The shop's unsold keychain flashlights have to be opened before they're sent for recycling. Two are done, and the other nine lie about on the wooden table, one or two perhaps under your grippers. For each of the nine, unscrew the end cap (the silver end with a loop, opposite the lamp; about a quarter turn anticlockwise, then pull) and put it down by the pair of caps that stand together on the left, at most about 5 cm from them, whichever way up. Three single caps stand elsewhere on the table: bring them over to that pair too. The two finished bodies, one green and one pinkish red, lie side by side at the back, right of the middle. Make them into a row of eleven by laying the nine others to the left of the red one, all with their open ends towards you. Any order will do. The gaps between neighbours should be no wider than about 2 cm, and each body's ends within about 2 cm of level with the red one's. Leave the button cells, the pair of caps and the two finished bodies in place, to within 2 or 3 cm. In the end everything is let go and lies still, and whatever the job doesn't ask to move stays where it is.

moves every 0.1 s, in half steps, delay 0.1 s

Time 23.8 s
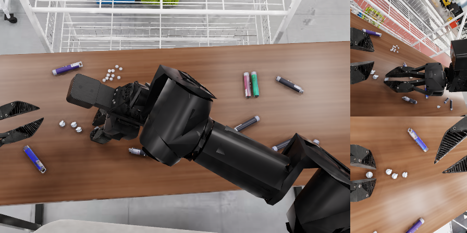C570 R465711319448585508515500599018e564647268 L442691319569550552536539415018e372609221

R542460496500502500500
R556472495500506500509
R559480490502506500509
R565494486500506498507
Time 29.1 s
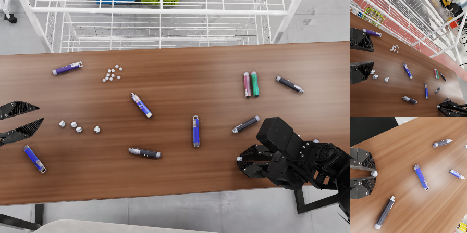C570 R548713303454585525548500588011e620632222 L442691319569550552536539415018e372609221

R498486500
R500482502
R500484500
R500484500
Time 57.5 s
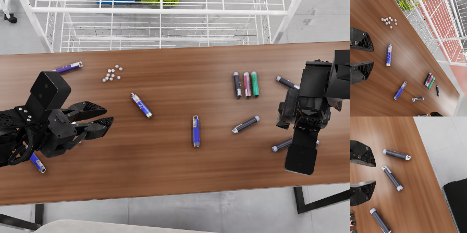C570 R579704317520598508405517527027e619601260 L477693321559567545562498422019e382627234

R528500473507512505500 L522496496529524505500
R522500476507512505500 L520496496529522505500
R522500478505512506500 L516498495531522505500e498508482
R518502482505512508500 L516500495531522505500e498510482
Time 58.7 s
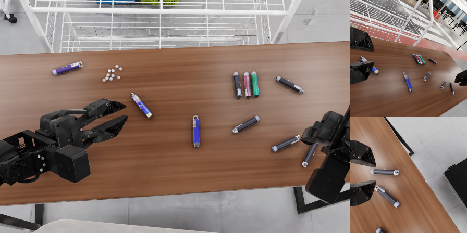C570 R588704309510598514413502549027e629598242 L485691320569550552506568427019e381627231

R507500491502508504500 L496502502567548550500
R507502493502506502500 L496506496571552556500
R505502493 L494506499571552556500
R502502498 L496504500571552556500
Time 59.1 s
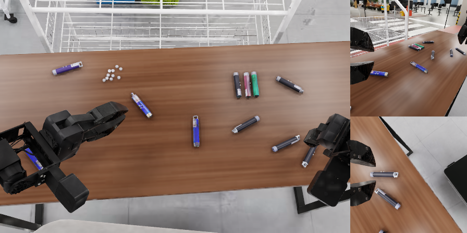C570 R589704308509598515415500552027e629597240 L485690320570549552455587479019e380625233

L494504503571552556500e499496506
L496502500539528531500e500500500
L496502502507504507500
hold
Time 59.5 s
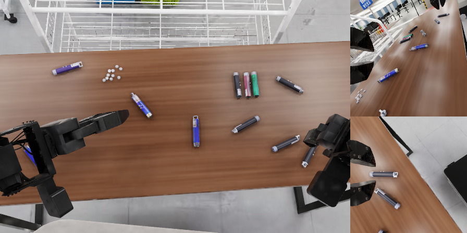C570 R589704308509598515415500552027e629597240 L484691321569550552434573517019e380624234

hold
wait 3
R498512496
R493522493
R491530491
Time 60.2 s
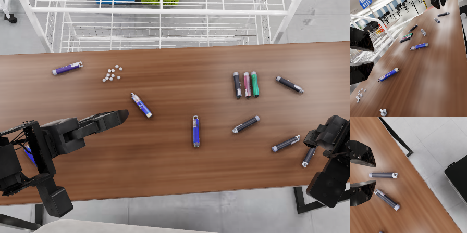C570 R589706307510598515415500553027e629598241 L484691321569550552434573517019e380624234

R491532493
R493530495498502500500
R496528496
R498520498
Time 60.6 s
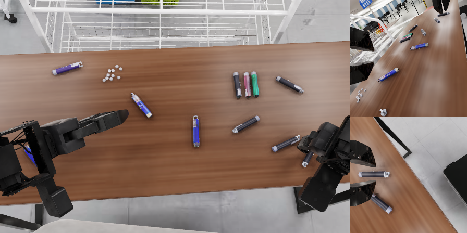C570 R588713306510598514415500553027e628600243 L484691321569550552434573517019e380624234

R500512498
R500506500500500500472
R498502500500500500472
R498500500500500502481
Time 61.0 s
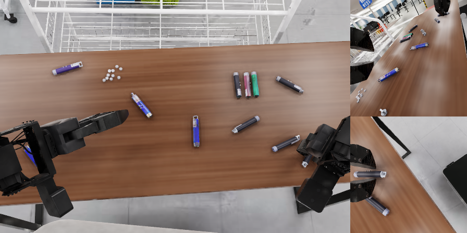C570 R588713306510599514415501553012e628600243 L484691321569550552434573517019e380624234

R498496502502500502488
R500496500500500500488
R500496500500500500488
R498482502
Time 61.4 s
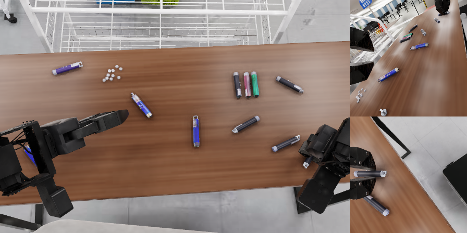C570 R588713306510599514415501553012e628600242 L484691321569550552434573517019e380624234

R498468502
R481458510500502504490
R463456517501504506490
R446464525501504508490
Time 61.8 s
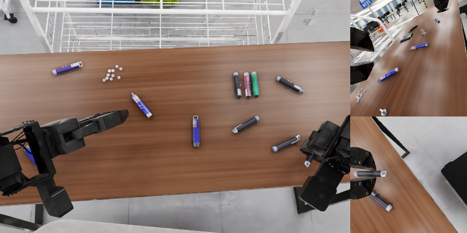C570 R585707306508599513417500555012e628599243 L484691321569550552434573517019e380624234

R436476528499504510490
R434484526499506508490
R438486528499506508490
R436488526497504510490
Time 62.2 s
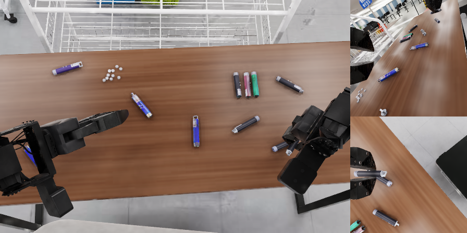C570 R572704311502599511419495559012e625601249 L484691321569550552434573517019e380624234

R439488530499506508490
R438490528499506508490e477524534
R436490526497506508490e477526532
R436494524497508510490
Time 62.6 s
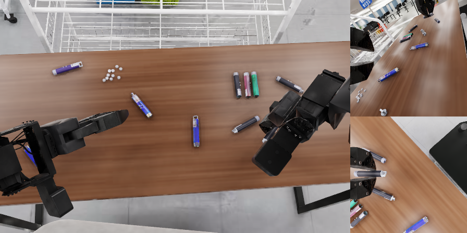C570 R560702316497600509422492563012e621604257 L484691321569550552434573517019e380624234

R434492524497506510490
R438492524497506508490
R438490526497506508490
R436490526497506508490
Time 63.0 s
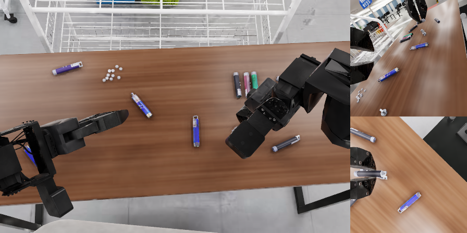C570 R546701320491599506426489567012e615607264 L484691321569550552434573517019e380624234

R438490528497506508490
R436490526497506508490 L508498503
R438490526497508508490 L517496506498500498500
R436490526497506508490 L521494510498498496500
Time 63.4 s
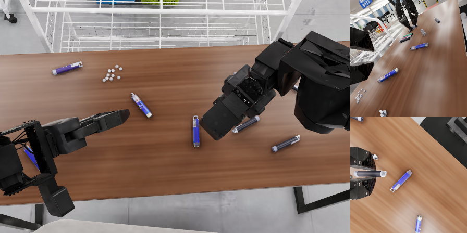C570 R533699325485599503430487571012e608610271 L486690321569550551434574516019e381625235

R438490526497506508490e462524524 L517494512
R444490523495508509490e464524519 L517494512498496496500
R448492519495508509490 L517494512496496496500
R457494518497506508490 L517496512
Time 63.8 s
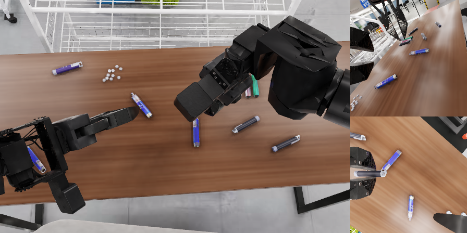C570 R522698330480598501435486574012e600614276 L490690322569550552435575513019e383627237

R461494514497506508490 L519494514498496498500
R469494513495508509490 L519496512496496496500
R471494513495506509490 L519496512
R477496512495506509490 L515498515498496498500
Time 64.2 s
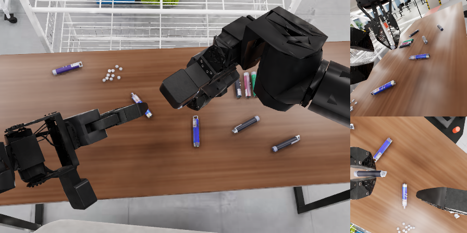C570 R515697332474596498440485578012e596616278 L495689324569550552436576511019e386629240

R477496510495506511490 L515500515498496496500
R479494510495508509490 L513502515498496496500
R483494508497506506490 L511504513496496496500
R486496505499504506490 L507502507
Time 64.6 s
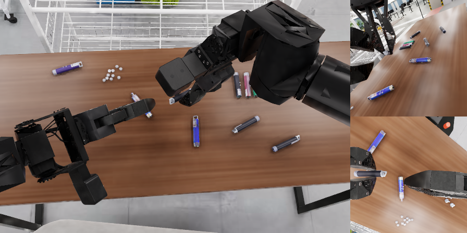C570 R511697333469595496443485581012e594617279 L498689326570550552438578508019e388631242

R488498505497504506490 L503502510
R486496505495506507490 L505504512
R488496505496504504490 L503504508
R490496505498502504490 L503504508
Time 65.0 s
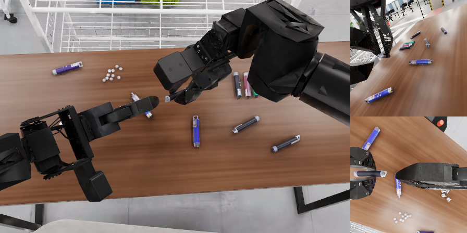C570 R509697334466594494447485583012e593618279 L500690327570550552438578508019e390632243

R488496505497504506490 L505506508
R490496505498502504490 L503504506
R496496502 L498504504
R498496502 L496502504
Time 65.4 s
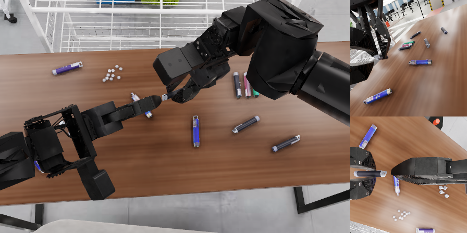C570 R508697334464593493448486584012e592618279 L501691328569550552438578507019e390633244

R498496502
R498496502
R498496502
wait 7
L500500500517514514500
L500500500537528529500
L506504501524518518500
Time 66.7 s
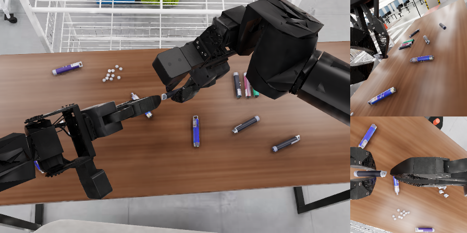C570 R508696335463593494448485584012e592618279 L501690329569550552432569525019e391632245

L510510503504504504500
L514512505
L515512507
L513510507
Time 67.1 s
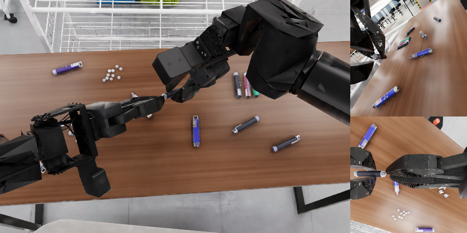C570 R508696335463593494448485584012e592618279 L503692330570550552431568527019e392633247

L513508507
L507506505500500502480
L502502502500500502480
L500500498500500500488
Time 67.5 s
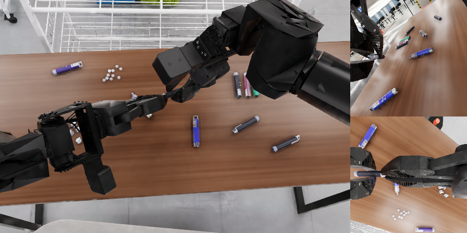C570 R508696335463593494448485584012e592618279 L504693331569550552431567527012e394634247

L500500498500500500488
L500502498500500500488
L500502498468476477490
L500500498435454452490
L500502498427446445490
L500502498427446445490
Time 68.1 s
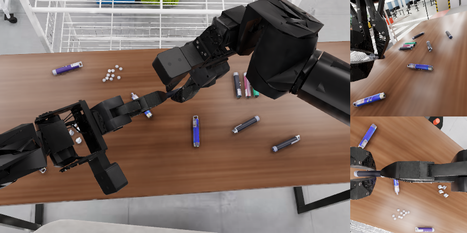C570 R508696335463593494448485584013e592618279 L504693331569550552453586480012e395638244

L500502498427446445490
L500502498427446447490e526550455
R500502500 L500502498427448447490e534552455
R500502500 L500502498424446443490
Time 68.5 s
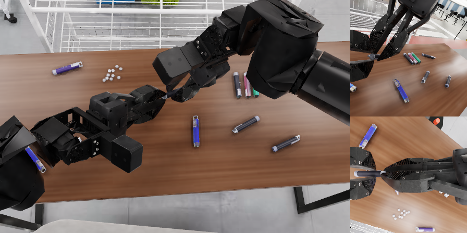C570 R508696335464593494448485584013e592618279 L504693331569550552507567426012e400647236

R502502500 L500502498425446445490
R500502500 L500502498427446445490
R500500502 L496498496459468468490
R500502502 L491496493489492493490
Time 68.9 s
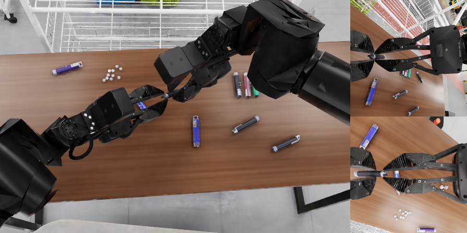C570 R508697335463593493448485584013e592618279 L504693331569550552550519416012e407655230

R515508509 L483492488
R527512514 L474488482
R546516518506494497490 L458498480496500502490
R556518521512484495490 L448504479494500505490
